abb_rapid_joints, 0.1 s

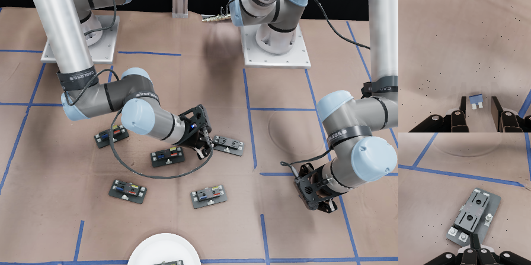R joints 108 -54 109 -151 -48 -82, 464 110 20, -15 67 -73, 98 21 0, 0. L joints -78 -122 -97 -56 89 79, 623 364 25, -9 -4 -100, -92 -38 10, 32. Camera 871 14 798, -50 6 -86, 2 100 6
T_ROB_R: MoveAbsJ [108.3,-54.4,109.3,-151.3,-48.0,-82.1], vmax, fine, tool0;
T_ROB_R: g_MoveTo 0.0;
T_ROB_L: MoveAbsJ [-78.2,-121.6,-96.6,-56.4,88.9,79.5], vmax, fine, tool0;
T_ROB_L: g_MoveTo 31.9;

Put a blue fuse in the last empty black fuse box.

T_ROB_R: g_MoveTo 0.4;
T_ROB_L: MoveAbsJ [-78.0,-125.1,-88.8,-68.5,88.5,94.9], vmax, fine, tool0;
T_ROB_L: g_MoveTo 31.6;
